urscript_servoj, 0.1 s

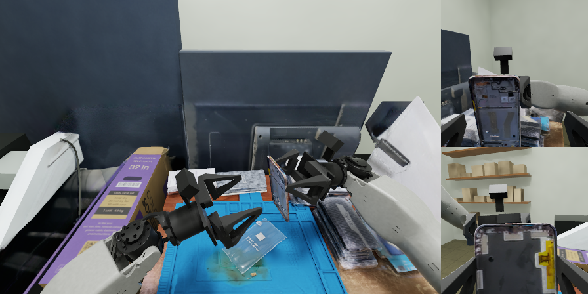R joints -31 -41 29 100 -62 -14 74, 510 -74 275, -28 94 20, 96 29 -2, 74. L joints 12 44 -27 -128 54 5 24, 450 12 281, 30 -91 28, -95 -31 -2, 90. Torso joints -450. Base. Camera 151 62 586, 84 -1 -55, 0 -100 0
servoj([-0.5386, -0.7125, 0.5133, 1.7369, -1.0801, -0.2482, 1.2907]) # right
rq_move(46) # right
servoj([0.2065, 0.7714, -0.4627, -2.2301, 0.9394, 0.0818, 0.4266]) # left
rq_move(1) # left
set_torso([-0.450])
set_base([0.000, 0.000, 0.0000])

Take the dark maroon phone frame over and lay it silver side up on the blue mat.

servoj([-0.4857, -0.7036, 0.4705, 1.7697, -1.1194, -0.2434, 1.2800]) # right
rq_move(78) # right
servoj([0.1964, 0.7408, -0.4797, -2.2190, 0.9191, 0.0364, 0.4260]) # left
rq_move(2) # left
set_base([0.000, 0.000, 0.0001])
